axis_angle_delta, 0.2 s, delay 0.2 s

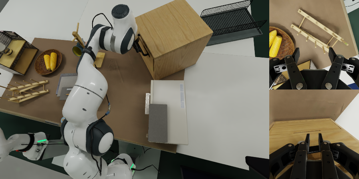R 754 -392 257, 26 0 -97, 80 56 22, 22. L 398 504 302, 0 -1 -100, -88 47 0, 70. Camera 255 -583 921, 30 20 -93, 20 -97 -15

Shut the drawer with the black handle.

right position: -1.8 2.2 0.4; rotation: -0.45 -0.77 -0.44 1.2; gripper: 6.0
left position: 0.0 0.0 0.0; gripper: 7.0
